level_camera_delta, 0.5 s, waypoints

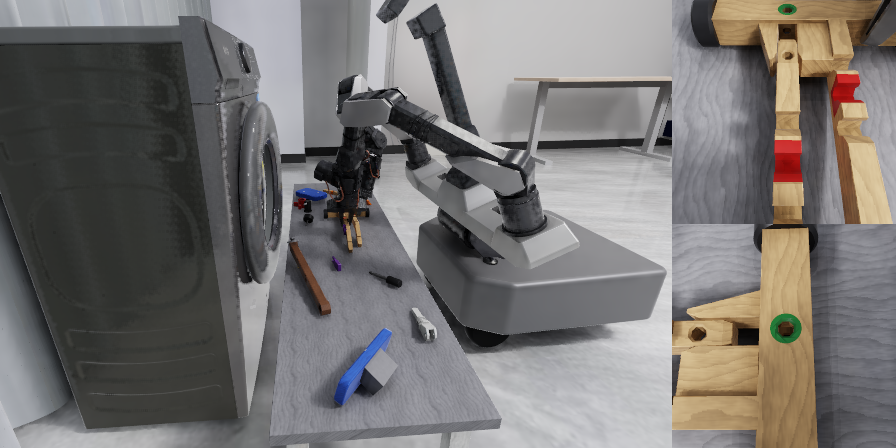R 78 449 1226, -26 96 -13, -7 11 99, 21. L 28 435 1080, -3 91 41, 100 0 7, 11. Camera 770, 0 37 93, 100 1 0

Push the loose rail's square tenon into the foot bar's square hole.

R500500500500500500479 L499501509500500500489
